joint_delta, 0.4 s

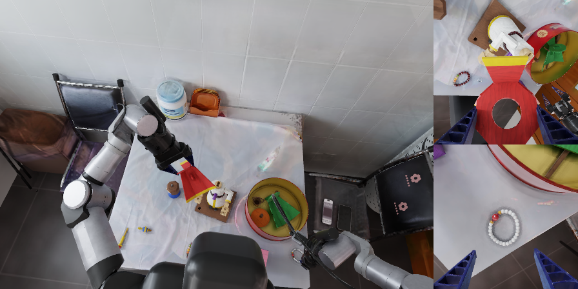R joints -59 -103 92 -124 -78 37 -107, 226 -373 81, 10 15 -98, 84 -54 0, 67. L joints -84 59 -45 -69 110 100 29, 429 141 346, -8 -44 -89, 44 -82 37, 66. Camera 28 0 1264, 49 3 -87, 11 -99 2

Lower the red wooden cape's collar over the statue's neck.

R504499503504505495500501 L391418433576446496570459
